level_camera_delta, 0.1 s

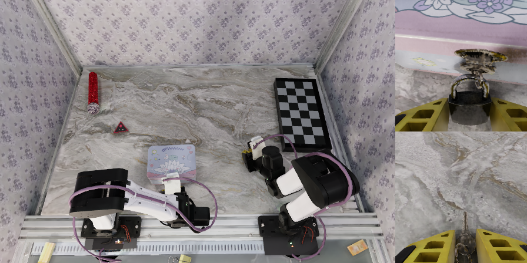R 194 942 460, -33 53 78, 92 -1 40, 16. L -99 932 297, -16 70 70, 98 2 20, 31. Camera 952, -1 86 51, 100 1 0

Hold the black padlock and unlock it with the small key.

R501504498497500500495 L501500493485500499469
